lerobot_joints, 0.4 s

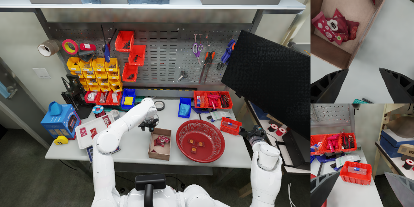R joints -143 -30 176 -104 74 59 4, 397 -638 260, 84 -28 -47, -32 -95 0, 77. L joints -32 -85 32 -63 -29 -26 -78, 516 16 139, 15 4 -99, -30 95 0, 54. Camera -126 -18 1120, 67 -3 -74, -6 -100 -2
{"right_j1.pos": -143.3, "right_j2.pos": -29.6, "right_j3.pos": 176.5, "right_j4.pos": -104.0, "right_j5.pos": 74.0, "right_j6.pos": 59.4, "right_j7.pos": 3.7, "right_grip.pos": 100, "left_j1.pos": -32.5, "left_j2.pos": -85.1, "left_j3.pos": 32.2, "left_j4.pos": -62.7, "left_j5.pos": -28.5, "left_j6.pos": -26.5, "left_j7.pos": -77.5, "left_grip.pos": 70}

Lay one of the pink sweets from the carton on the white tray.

{"right_j1.pos": -143.3, "right_j2.pos": -29.6, "right_j3.pos": 176.5, "right_j4.pos": -104.0, "right_j5.pos": 74.0, "right_j6.pos": 59.4, "right_j7.pos": 3.7, "right_grip.pos": 100, "left_j1.pos": -31.4, "left_j2.pos": -96.9, "left_j3.pos": 32.8, "left_j4.pos": -54.9, "left_j5.pos": -36.7, "left_j6.pos": -26.0, "left_j7.pos": -78.9, "left_grip.pos": 70}
